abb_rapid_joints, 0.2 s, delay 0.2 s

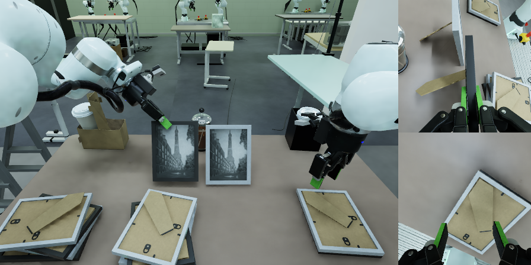R joints 22 -25 -7 -148 2 123 -11, 372 -285 129, -2 7 -100, 49 -87 -7, 72. L joints -22 23 19 -92 -54 87 88, 562 148 189, -34 -71 -62, -87 0 49, 14. Camera -68 47 565, 84 0 -54, 0 -100 0
T_ROB_R: MoveAbsJ [22.4,-24.9,-6.5,-148.2,2.4,122.5,-11.2], vmax, fine, tool0;
T_ROB_R: g_MoveTo 71.5;
T_ROB_L: MoveAbsJ [-22.4,22.9,18.7,-92.2,-54.4,87.2,87.9], vmax, fine, tool0;
T_ROB_L: g_MoveTo 14.5;

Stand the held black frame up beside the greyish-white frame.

T_ROB_R: MoveAbsJ [21.0,-26.4,-7.5,-153.8,-3.5,126.5,-17.6], vmax, fine, tool0;
T_ROB_R: g_MoveTo 72.4;
T_ROB_L: MoveAbsJ [-21.6,25.9,18.7,-89.9,-55.2,86.6,89.0], vmax, fine, tool0;
T_ROB_L: g_MoveTo 0.4;
